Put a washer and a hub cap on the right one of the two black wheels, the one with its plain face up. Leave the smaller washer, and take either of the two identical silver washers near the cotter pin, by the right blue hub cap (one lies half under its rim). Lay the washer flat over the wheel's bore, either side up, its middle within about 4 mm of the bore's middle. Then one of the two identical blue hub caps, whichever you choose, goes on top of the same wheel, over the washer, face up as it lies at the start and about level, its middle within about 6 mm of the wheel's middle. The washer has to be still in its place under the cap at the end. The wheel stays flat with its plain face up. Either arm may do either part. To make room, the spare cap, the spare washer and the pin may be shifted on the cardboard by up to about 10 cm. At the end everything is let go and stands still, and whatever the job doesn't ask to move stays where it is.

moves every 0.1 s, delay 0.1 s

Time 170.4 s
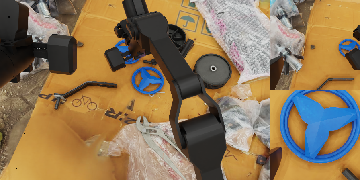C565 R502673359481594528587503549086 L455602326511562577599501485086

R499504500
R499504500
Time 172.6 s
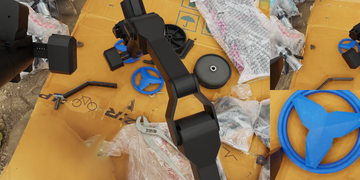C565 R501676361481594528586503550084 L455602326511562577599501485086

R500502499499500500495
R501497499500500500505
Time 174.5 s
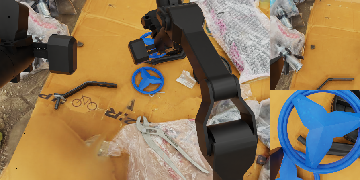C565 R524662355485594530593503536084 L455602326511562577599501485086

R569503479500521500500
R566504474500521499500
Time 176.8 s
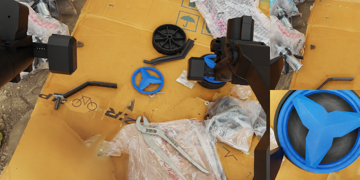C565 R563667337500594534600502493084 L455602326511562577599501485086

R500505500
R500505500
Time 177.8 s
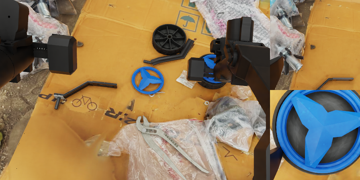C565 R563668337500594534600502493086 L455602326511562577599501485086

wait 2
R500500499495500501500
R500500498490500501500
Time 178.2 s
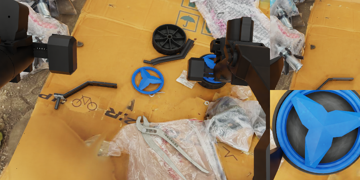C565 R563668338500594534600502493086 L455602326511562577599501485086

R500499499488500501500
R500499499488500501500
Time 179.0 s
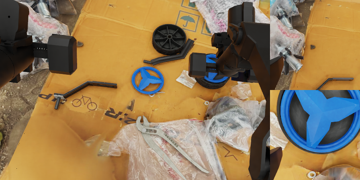C565 R562659333498599517600503492086 L455602326511562577599501485086

R499472492
R500490498
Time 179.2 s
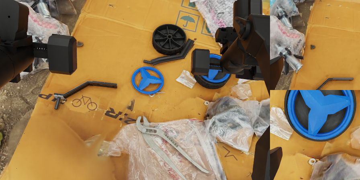C565 R562653331498598517600503492086 L455602326511562577599501485086

hold
hold
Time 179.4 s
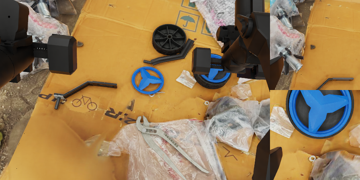C565 R562653331498598517600503492086 L455602326511562577599501485086

hold
hold
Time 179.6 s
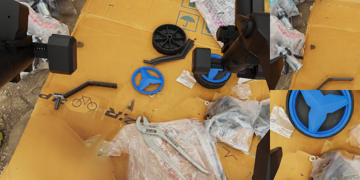C565 R562653331498598517600503492086 L455602326511562577599501485086

hold
hold
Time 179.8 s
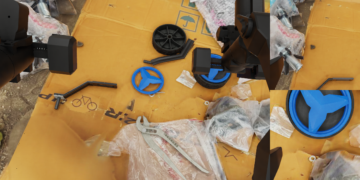C565 R562652331498598517600503492086 L455602326511562577599501485086

hold
hold
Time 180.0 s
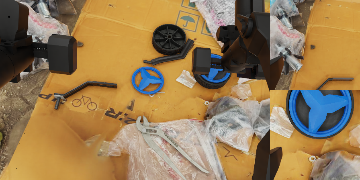C565 R562652331498598517600503492086 L455602326511562577599501485086

hold
hold
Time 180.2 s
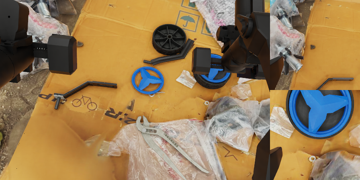C565 R562652331498598517600503492086 L455602326511562577599501485086

hold
hold
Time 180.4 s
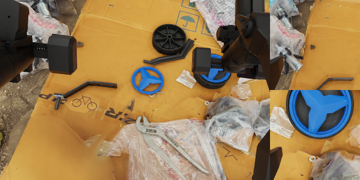C565 R562652331498598518600503492086 L455602326511562577599501485086

hold
hold
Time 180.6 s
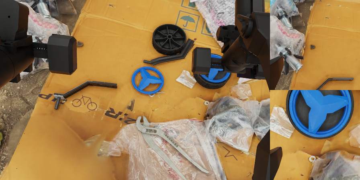C565 R562652331498598518600503492086 L455602326511562577599501485086

done
